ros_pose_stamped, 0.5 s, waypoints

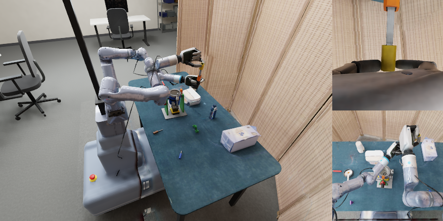R 542 -157 480, 48 -77 -43, 87 49 9, 20, tips -7 110 106, -24 131 133, -28 82 82, -48 88 81, -64 89 70. L 547 -130 349, -20 -93 30, 98 -21 -1, 23, tips -17 108 103, -2 131 135, 8 89 66, 27 85 67, 45 85 61. Camera 66 -923 873, 24 73 -65, 95 -32 -1
right_pose: {position: {x: 0.5421, y: -0.1568, z: 0.4796}, orientation: {x: 0.445, y: 0.718, z: -0.237, w: 0.480}}
right_gripper: {position: 0.0199}
right_thumb: {thumb_x: -0.0071, thumb_y: 0.1100, thumb_z: 0.1063}
right_index: {index_x: -0.0242, index_y: 0.1310, index_z: 0.1329}
right_middle: {middle_x: -0.0280, middle_y: 0.0819, middle_z: 0.0820}
right_ring: {ring_x: -0.0479, ring_y: 0.0876, ring_z: 0.0810}
right_little: {little_x: -0.0642, little_y: 0.0894, little_z: 0.0699}
left_pose: {position: {x: 0.5467, y: -0.1305, z: 0.3488}, orientation: {x: 0.458, y: 0.375, z: -0.627, w: 0.506}}
left_gripper: {position: 0.0232}
left_thumb: {thumb_x: -0.0171, thumb_y: 0.1085, thumb_z: 0.1032}
left_index: {index_x: -0.0021, index_y: 0.1308, index_z: 0.1348}
left_middle: {middle_x: 0.0082, middle_y: 0.0887, middle_z: 0.0663}
left_ring: {ring_x: 0.0272, ring_y: 0.0855, ring_z: 0.0672}
left_little: {little_x: 0.0450, little_y: 0.0847, little_z: 0.0608}

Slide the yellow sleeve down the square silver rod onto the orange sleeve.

right_pose: {position: {x: 0.5416, y: -0.1566, z: 0.4743}, orientation: {x: 0.421, y: 0.728, z: -0.220, w: 0.494}}
right_gripper: {position: 0.0000}
right_thumb: {thumb_x: -0.0071, thumb_y: 0.1099, thumb_z: 0.1066}
left_pose: {position: {x: 0.5469, y: -0.1301, z: 0.3484}, orientation: {x: 0.458, y: 0.375, z: -0.627, w: 0.506}}
left_gripper: {position: 0.0000}
left_thumb: {thumb_x: -0.0170, thumb_y: 0.1084, thumb_z: 0.1034}
left_index: {index_x: -0.0021, index_y: 0.1297, index_z: 0.1346}
left_ring: {ring_x: 0.0272, ring_y: 0.0854, ring_z: 0.0673}
